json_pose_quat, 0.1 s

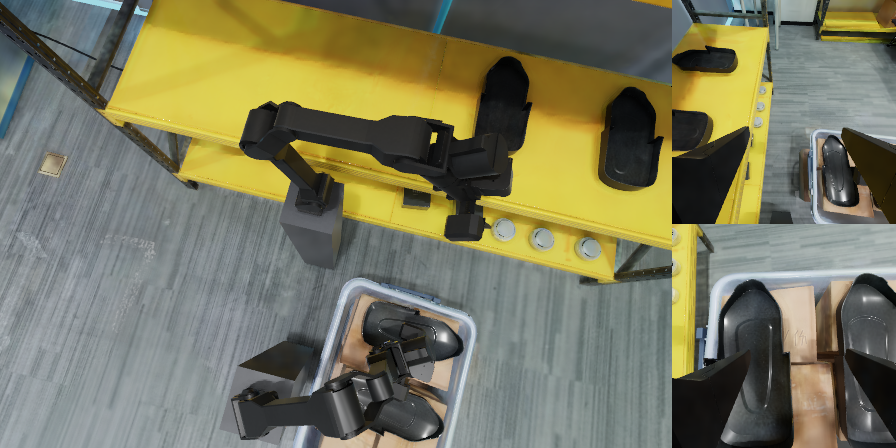R 360 -85 -83, 49 -4 -87, -10 -100 -1, 86. L 354 255 332, 75 0 -66, 2 -100 2, 85. Camera 127 -5 1003, -6 22 -97, 97 24 0
{"right": {"position": [0.360, -0.085, -0.083], "rotation": [0.008, 0.965, -0.049, 0.256], "gripper": 0.086}, "left": {"position": [0.354, 0.255, 0.332], "rotation": [0.003, 0.911, 0.013, 0.412], "gripper": 0.085}}

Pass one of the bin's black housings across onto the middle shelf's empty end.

{"right": {"position": [0.326, -0.082, -0.128], "rotation": [0.019, 0.968, -0.049, 0.247]}, "left": {"rotation": [0.003, 0.911, 0.012, 0.412]}}
